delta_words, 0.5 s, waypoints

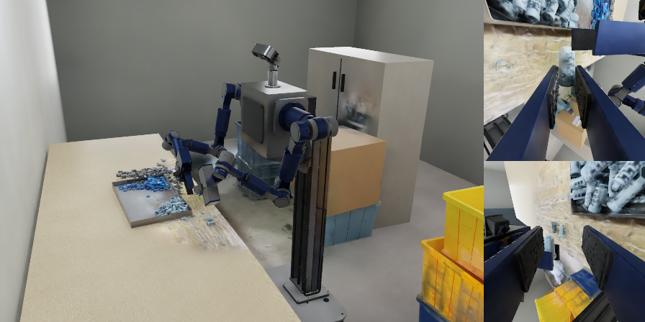R -223 761 1728, 31 57 -76, -21 82 53, 38. L -172 764 1701, -30 58 76, -23 -82 53, 15. Base. Head 0 54. Camera 857, 0 34 94, 100 0 0

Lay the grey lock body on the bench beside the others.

R right 24 down 10 near 16 tipaway 20 ccw 23 tipleft 21 open 1 L right 53 down 10 near 100 tipnear 33 cw 1 tipright 14 close 15 B500500499 E500499
